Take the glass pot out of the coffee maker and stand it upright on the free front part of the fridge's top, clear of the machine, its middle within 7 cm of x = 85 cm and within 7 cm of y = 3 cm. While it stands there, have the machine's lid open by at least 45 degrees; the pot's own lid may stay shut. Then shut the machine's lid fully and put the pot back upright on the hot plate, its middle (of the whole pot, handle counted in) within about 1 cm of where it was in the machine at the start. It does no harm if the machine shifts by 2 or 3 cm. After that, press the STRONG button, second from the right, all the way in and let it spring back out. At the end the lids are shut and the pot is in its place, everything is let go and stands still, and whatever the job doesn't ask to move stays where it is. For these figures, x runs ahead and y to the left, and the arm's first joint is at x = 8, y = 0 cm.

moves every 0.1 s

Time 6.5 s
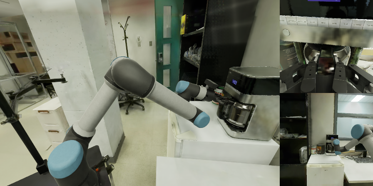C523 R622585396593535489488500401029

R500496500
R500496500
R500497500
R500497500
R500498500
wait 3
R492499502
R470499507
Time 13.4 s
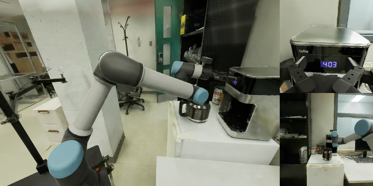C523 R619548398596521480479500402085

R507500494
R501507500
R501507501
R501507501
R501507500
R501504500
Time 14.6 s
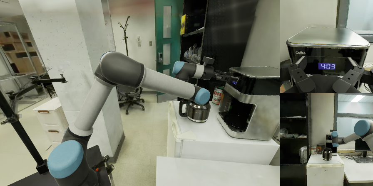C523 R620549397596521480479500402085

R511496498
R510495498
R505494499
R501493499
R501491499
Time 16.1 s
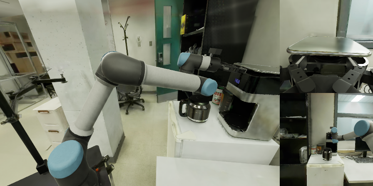C523 R626538397595522480479499402085

R506477497
R506478497
R506478497
R507480497
R508481497
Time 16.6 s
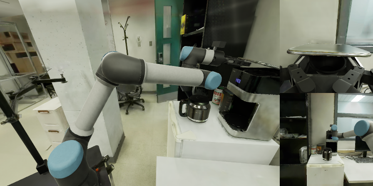C523 R629530396596521480479500402085

R509483497
R509483497
R509484497
R509484497
R509485497
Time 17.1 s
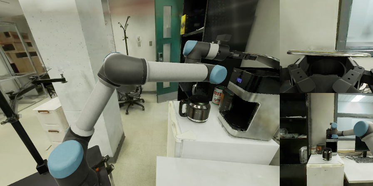C523 R632524395596521480479500402085

R507488497
R507488497
R509488497
R511485497
R511486496
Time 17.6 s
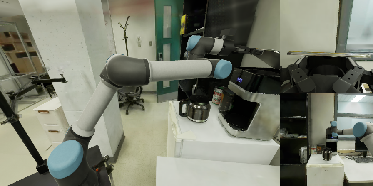C523 R637518394596521480479500402085

R510485497
R510486497
R510485497
R508490497
R504488498
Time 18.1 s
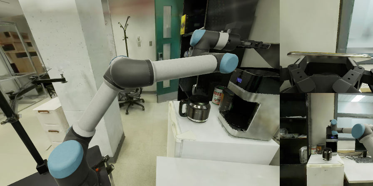C523 R640513394596521480479500402085

R501487498
R501482498
R501482498
R500484499
R500486499
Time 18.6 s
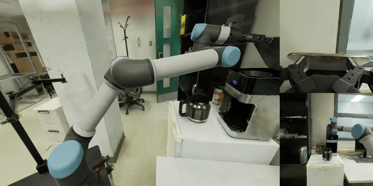C523 R641506393596521480479500402085

R500485498
R500482499
R499482499
R500488499
R500494499
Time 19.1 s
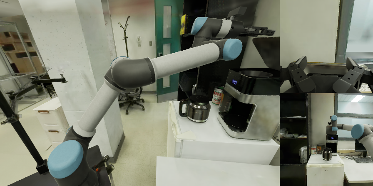C523 R640500393596521480479500402085

hold
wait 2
R507498499
R519497496
R524497495
R516498496
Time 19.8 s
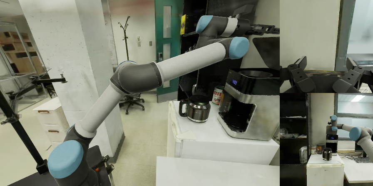C523 R646499392596521480479500402085

R505500498
hold
hold
R499497500
R499497500
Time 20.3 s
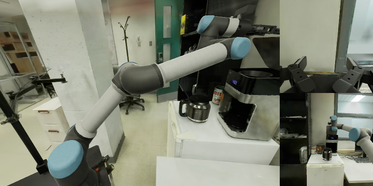C523 R647499392596521480479500402085

R499498500
hold
hold
R498502501
R496511503
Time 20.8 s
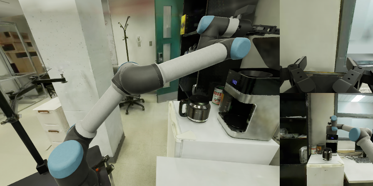C523 R647500392596521480479500402085

R491524506
R484536509
R476546509
R469551509
R464550507
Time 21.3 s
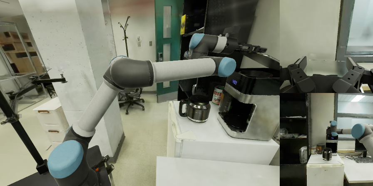C523 R638519395596521479479500402085

R463545505
R467536503
R476523502
R488509502
R496500501
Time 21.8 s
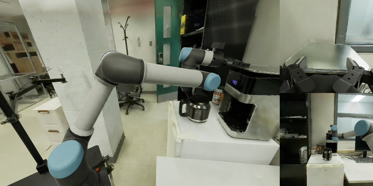C523 R628532396596521479479500402085

R498497501
R498498502
R498498502
hold
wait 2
R500507500
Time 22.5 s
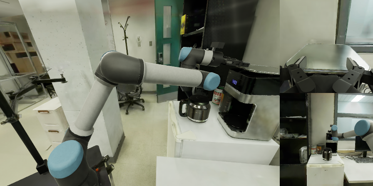C523 R627532396596521480479500402085

R499521500
R498528500
R499522501
R501511501
R502506501
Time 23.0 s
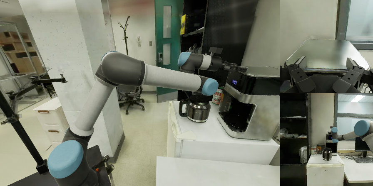C523 R626537396596520480479500402085

R502506500
R502506500
R502506500
R501505500
R501503500
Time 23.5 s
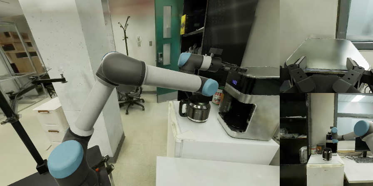C523 R627538396596521480479500402085

R501502500
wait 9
R494498501
R481491504
R476488505
R483489504
R493493501
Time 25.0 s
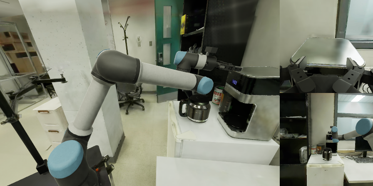C523 R621537397595521479479500402085

R497494500
R497494500
R497493500
R497493500
R498495500
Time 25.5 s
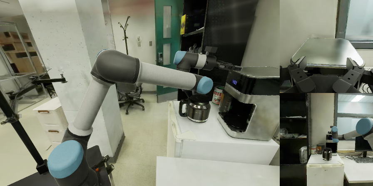C523 R621536397596521480479500402085

R499496500
R499498500
hold
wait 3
R495504505
R481517519501499502500
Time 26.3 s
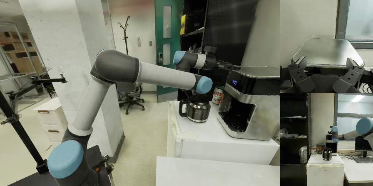C523 R619536398596521480479500402085

R460536538502498504500
R437554552502497505500
R416565558502497505500
R400570556502497506500
R390570549501497506500
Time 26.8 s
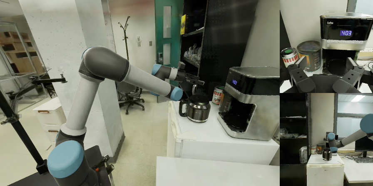C523 R591559420595528484483502401085

R387566537500497505500
R391558524499497504500
R404546512499497503500
R425534504499497502500
R453520500
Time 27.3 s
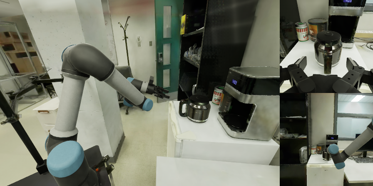C523 R545583431593534488488500401085

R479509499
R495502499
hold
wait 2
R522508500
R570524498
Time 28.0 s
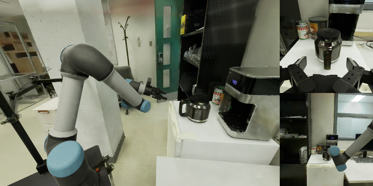C523 R541586431593534489488500401085

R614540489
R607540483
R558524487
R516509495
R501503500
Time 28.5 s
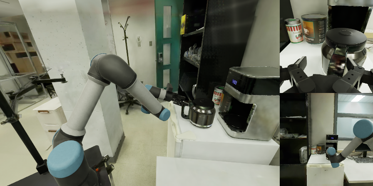C523 R574597426593534489488500401085

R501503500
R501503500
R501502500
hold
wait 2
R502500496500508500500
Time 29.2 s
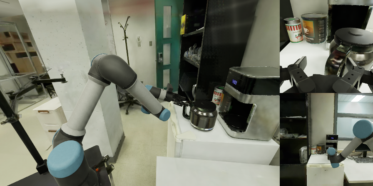C523 R574598426593534489488500401085

R503500492500514500500
R502500493500513500500
R502500494500511500500
R502500495500511500500
R502500494501512500500
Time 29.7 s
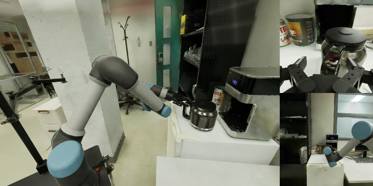C523 R576598423589534470468499405085

R501500495501511500500
R501500495500511500500
R501500496500511500500
R501500496500509500500
R500500497500507499500
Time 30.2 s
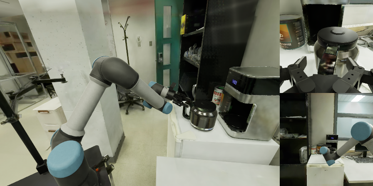C523 R577598420583535457454500411085

R500500498500507499500
R500500498500507500500
R501500498501506500500
R500499498500505500500
R500498499500505499500
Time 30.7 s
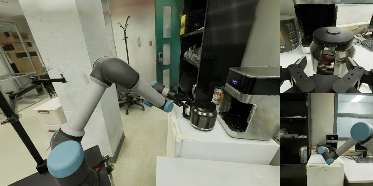C523 R577598418578534448444499417085

R500498499500504500500
R500499499501504500500
R500499499501504500500
R500497498500505499500
R500496498500505499500
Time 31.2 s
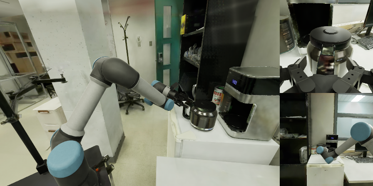C523 R577599417574535442439499421085

R500497498500505499500
R501498498501505499500
R501496498500505499500
R500497499500505500500
R500497499500503500500
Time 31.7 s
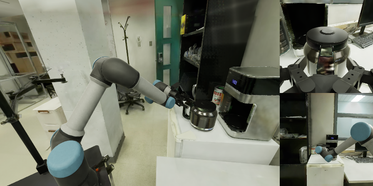C523 R578599416570534437433499426085

R499496500
R499495501
R499496501
R499496501
R500497500
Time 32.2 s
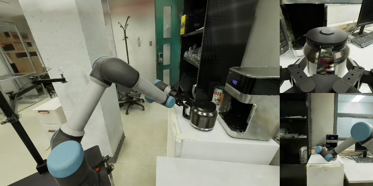C523 R578598416569534436432499426085

R500498500
hold
hold
hold
R500499500500500500460
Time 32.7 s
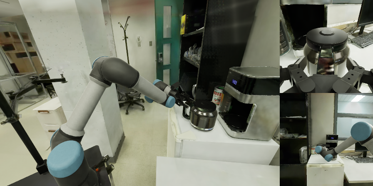C523 R578598416569534436432499426084

R500499500500500500460
R500499500500500500460
R500500500500500500460
R500500500500500500460
R500500500500500500460
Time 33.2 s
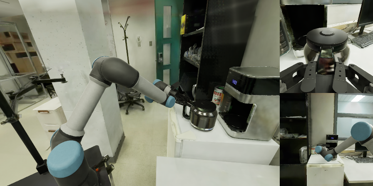C523 R578598416569534436432499426029

R500500500500500500472
R500500500500500500472
R500495498500496499472
R501489496500492499490
R501487495500491500490
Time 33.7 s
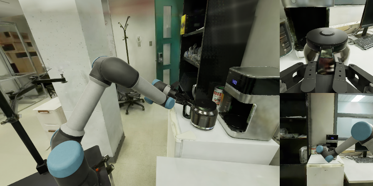C523 R578596416573534441437500422029

R502487492500490500490
R503488490500488500490
R504488489500486500490
R505488489500486500490
R506489488500486500490
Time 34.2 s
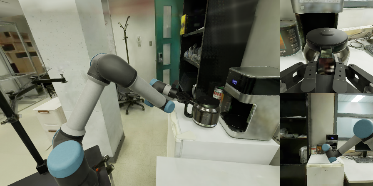C523 R579591412583534457454500411029

R506489488500486500490
R506489488500486500490
R506489488500486499490
R506490487500486499490
R507490487500486500490
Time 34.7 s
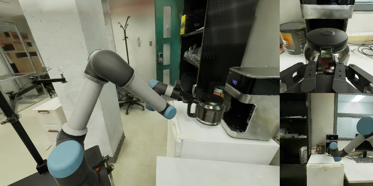C523 R582587407591534477475500403029

R507489487500486500490
R507490489500487500490
R504494493500493499490
R502497496
R500498498
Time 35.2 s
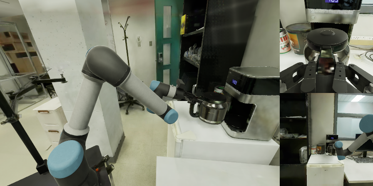C523 R584584404593534489488500401029

hold
hold
R506500498
R512500497
R517501496
R517502497
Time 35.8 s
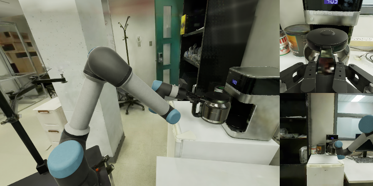C523 R587583403594534489488501401029

R517503497
R517503497
R515504497
R515504497
R516504497
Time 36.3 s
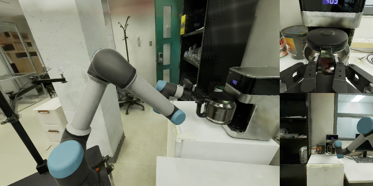C523 R594583402594533489488501401029

R518503496
R518503497
R518504497
R518504497
R515504497
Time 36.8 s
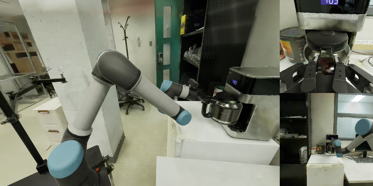C523 R601583400594533489488501401029

R515503497
R516504497
R518504496
R518504496
R518503496
